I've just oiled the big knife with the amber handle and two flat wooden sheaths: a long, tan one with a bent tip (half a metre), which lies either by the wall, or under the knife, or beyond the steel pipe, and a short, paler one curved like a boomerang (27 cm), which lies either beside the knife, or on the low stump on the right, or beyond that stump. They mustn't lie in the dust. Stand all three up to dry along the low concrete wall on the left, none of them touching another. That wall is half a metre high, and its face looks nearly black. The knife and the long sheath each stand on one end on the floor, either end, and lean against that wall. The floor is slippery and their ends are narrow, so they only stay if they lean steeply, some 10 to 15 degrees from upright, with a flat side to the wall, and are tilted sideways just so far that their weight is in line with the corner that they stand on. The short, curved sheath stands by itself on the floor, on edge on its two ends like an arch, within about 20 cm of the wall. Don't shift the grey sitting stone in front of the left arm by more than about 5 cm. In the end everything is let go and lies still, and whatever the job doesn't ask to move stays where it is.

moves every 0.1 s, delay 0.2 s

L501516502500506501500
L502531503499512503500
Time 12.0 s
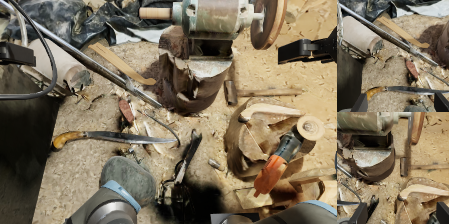C564 R570588324500587549600499503088 L420588323499587550600501500087

L503552505499521504495
L503560506499525505495
L503569507499528505491
L503569507499527506500
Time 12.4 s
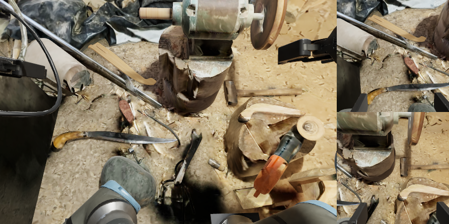C564 R570588324500587549600499503088 L421604324506587548597505478082

L503570507499528506493
L503570507499528506500
L504570507499528506493
L504570507498528506500
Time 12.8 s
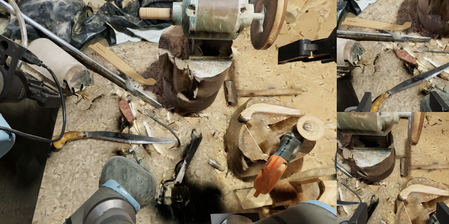C564 R570588324500587549600499503088 L422629327516589543583511446075

L504570507498528506493
L503571507498528506500
L504571506499528506494
L504571506499528506500
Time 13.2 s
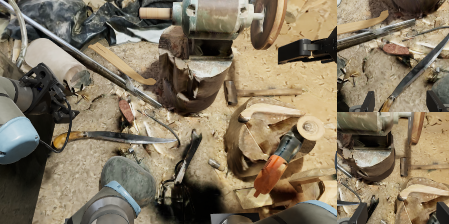C564 R570588324500587549600499503088 L423655329523591534558516420068

L503571506499528506494
L503571506498528506500
L503569506498528506493
L504568506498528505500
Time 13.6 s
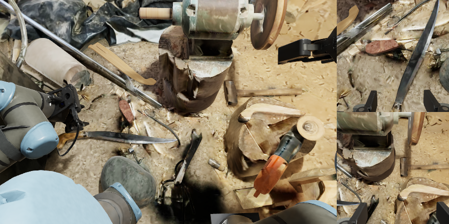C564 R570588324500587549600499503088 L424681332526593524525518405061

L503559505499524504495
L502550505499520504500
L500527503500511503500
L500511502500504502500
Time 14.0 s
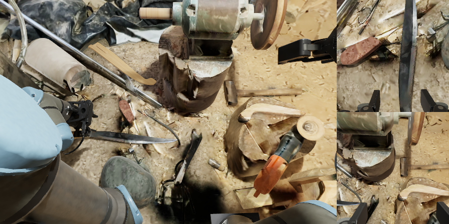C564 R570588324500587549600499503088 L426703333527595514494516402056

hold
hold
hold
hold
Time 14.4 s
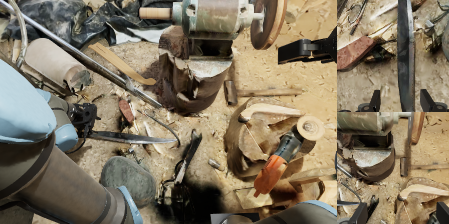C564 R570588324500587549600499503088 L426706334526596513490516402056

L500518500499500499500
L500537500
L500556499498501498500
L500561499498501498500
L500555499
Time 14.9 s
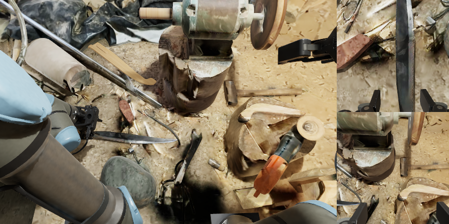C564 R570588324500587549600499503088 L426716334527596512490515402056

L500545500
L499527500
L500518500
L499506500500499500460
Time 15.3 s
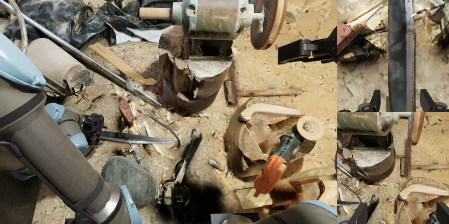C564 R570588324500587549600499503088 L426734334528595510490514401056

L499503501500499500460
L499500500500500500460
L500500500500500500461
L500500500500500500464
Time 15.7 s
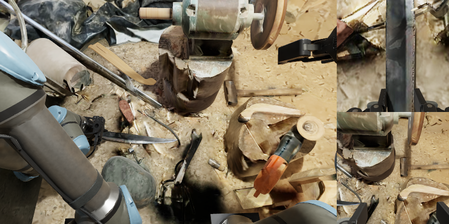C564 R570588324500587549600499503088 L426735334528595511490514401036

L500500500500500500464
L498499503500500500464
L496499506
L496493510
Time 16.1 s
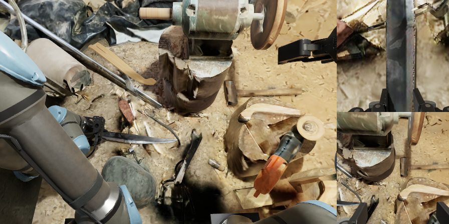C564 R570588324500587549600499503088 L426735334528595510490514401036

L496486511
L498468510
L498455508500500502490
L498439509499499508490
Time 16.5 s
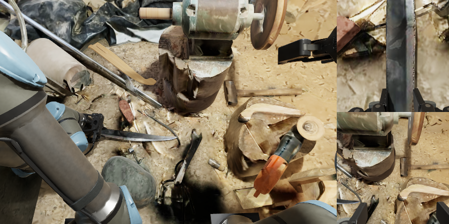C564 R570588324500587549600499503088 L424730337528595510490513401036

L496433509499499514490
L492427514498498521490
L490427516498498526490
L489426519497497530490
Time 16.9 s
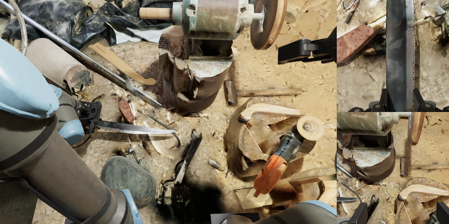C564 R570588324500587549600499503088 L423707340514599509490510401036

L489426518498497530490
L485428519498497530490
L482430518498497530490
L470436518497497530490
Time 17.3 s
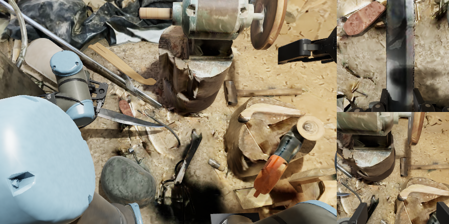C564 R570588324500587549600499503088 L419681346476597505491503400036

L460441518497497529490
L448447518497497529490
L444451517497497529490
L442458515497498528490
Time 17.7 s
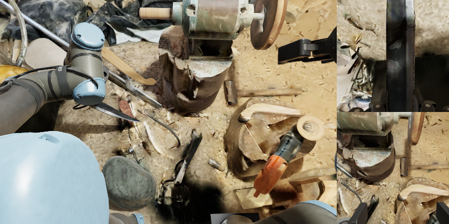C564 R570588324500587549600499503088 L405659353442581500495496400036

L444463515497498525490
L447483510498498518490
L451498507499498512490
L460516502499499506490
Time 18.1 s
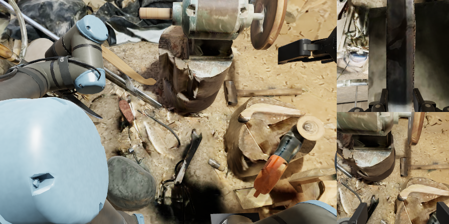C564 R570588324500587549600499503088 L385645358419559496499492400036

L467522501
L478521499
L485516499
L493507500
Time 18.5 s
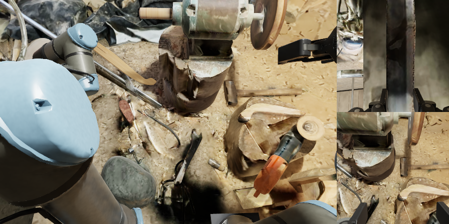C564 R570588324500587549600499503088 L373652358416554494501491400036

L497504500
hold
hold
L499502500
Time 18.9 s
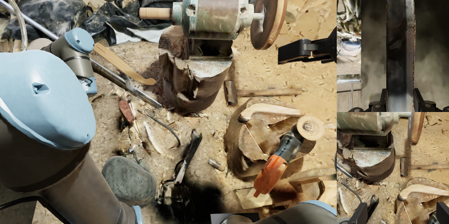C564 R570588324500587549600499503088 L371653358416554494501491400036

L499503500
L499503500
L499503500
L499503500
L499504500
L500500500
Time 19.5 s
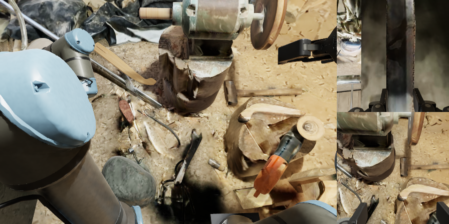C564 R570588324500587549600499503088 L371654358416554495501491400036

hold
L501499500
hold
L500499501500500500522
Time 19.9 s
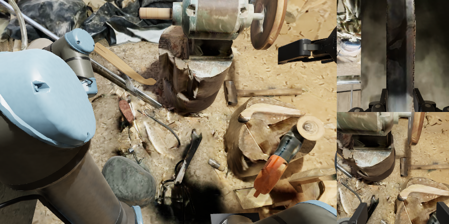C564 R570588324500587549600499503088 L371654358416554494501491400036

L499499501501500500522
L499499501501500500522
L499499501501500500516
L500500500
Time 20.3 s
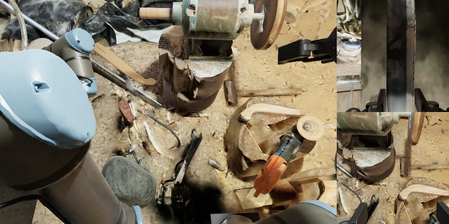C564 R570588324500587549600499503088 L371654358416554495501491400054

hold
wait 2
L508495500
L517489501
L530485506502497500500
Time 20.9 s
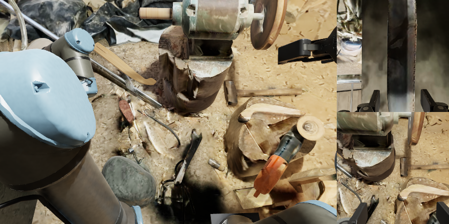C564 R570588324500587549600499503088 L371653358416554495501492400057

L536485512505494499500
L538498525512485496500
L535511533518478494500
L530526543523471493500
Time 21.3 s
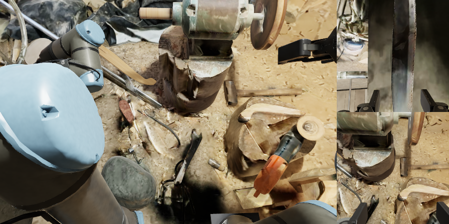C564 R570588324500587549600499503088 L383649362418556491508497400057

L528533545525469492500
L526537548526468492500
L526537548526468492500
L526537548525468492500
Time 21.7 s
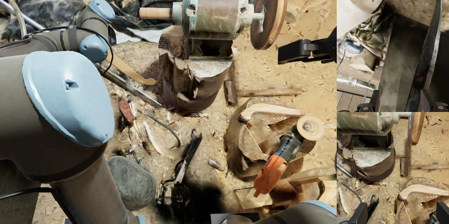C564 R570588324500587549600499503088 L394660378429568481546524414057

L527536548526468491500
L527537548526468491504
L527537549526468491500
L526537549525468491505
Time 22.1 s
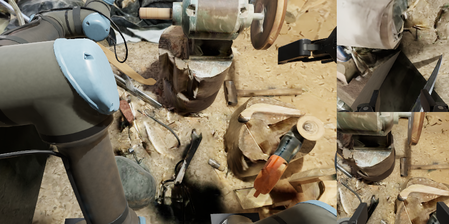C564 R570588324500587549600499503088 L403673396446582480578540451057

L526536549525468492500
L526536549526467492500
L525537549526467492500
L526537549526468491500
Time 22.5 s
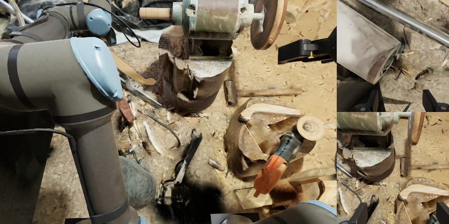C564 R570588324500587549600499503088 L413686414461591490592539501062

L526537549526468491500
L526536549526468491500
L526535548525468492500
L522530542521473493500
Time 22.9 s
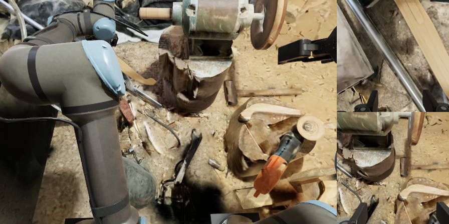C564 R570588324500587549600499503088 L422698431472596508585521549062

L519526535518478494500
L510515520510488497500
L505508508504495499500
hold
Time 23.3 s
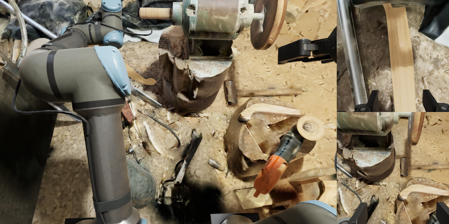C564 R570588324500587549600499503088 L429708445475594523567500574062

L501502499
L501502499
L501502499
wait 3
L500520501
L499539501
L499557502
